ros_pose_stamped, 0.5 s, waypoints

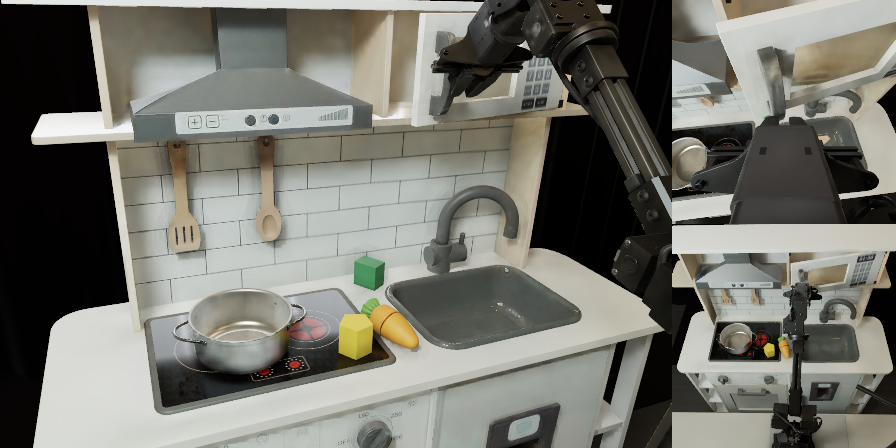R 303 -49 380, 76 -14 -63, -18 -98 -1, 8. Camera -192 341 462, 83 -40 -37, -43 -90 2
pose: {position: {x: 0.3035, y: -0.0491, z: 0.3801}, orientation: {x: 0.900, y: -0.085, z: 0.426, w: 0.037}}
gripper: {position: 0.0081}

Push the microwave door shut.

pose: {position: {x: 0.3436, y: -0.0406, z: 0.3775}, orientation: {x: 0.903, y: -0.063, z: 0.424, w: 0.028}}
gripper: {position: 0.0078}
